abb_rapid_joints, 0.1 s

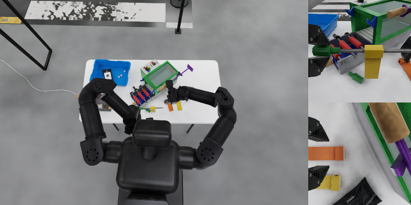R joints -85 -39 111 -96 -135 31 -48, 444 -122 62, 17 5 -98, 29 -96 0, 51. L joints -109 21 -139 -141 116 38 90, 333 118 159, 76 7 -64, -64 -7 -77, 23. Camera -40 -22 1294, 36 2 -93, 6 -100 0
T_ROB_R: MoveAbsJ [-84.9,-38.7,110.6,-95.8,-135.3,30.8,-48.1], vmax, fine, tool0;
T_ROB_R: g_MoveTo 51.4;
T_ROB_L: MoveAbsJ [-109.0,20.8,-138.9,-141.3,115.6,37.7,89.6], vmax, fine, tool0;
T_ROB_L: g_MoveTo 23.1;

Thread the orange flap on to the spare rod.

T_ROB_R: MoveAbsJ [-82.7,-37.0,111.6,-93.0,-133.2,29.9,-46.1], vmax, fine, tool0;
T_ROB_R: g_MoveTo 52.3;
T_ROB_L: g_MoveTo 0.0;
